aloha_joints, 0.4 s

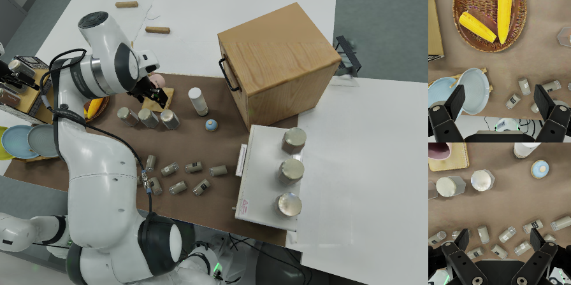R joints 2 12 17 -79 1 91 27, 571 -157 332, -2 6 -100, -12 -99 -6, 88. L joints -5 1 5 -87 2 91 1, 571 411 367, 5 7 -100, 2 -100 -7, 87. Camera 246 -572 936, 31 23 -92, 20 -96 -17
[-0.094, 0.024, 0.094, -1.518, 0.041, 1.594, 0.019, 0.99, 0.043, 0.216, 0.299, -1.385, 0.021, 1.581, 0.477, 0.99]

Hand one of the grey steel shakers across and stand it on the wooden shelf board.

[-0.094, 0.024, 0.094, -1.518, 0.041, 1.594, 0.019, 1.00, 0.391, 0.465, 0.275, -1.227, -0.054, 1.720, 0.973, 0.99]
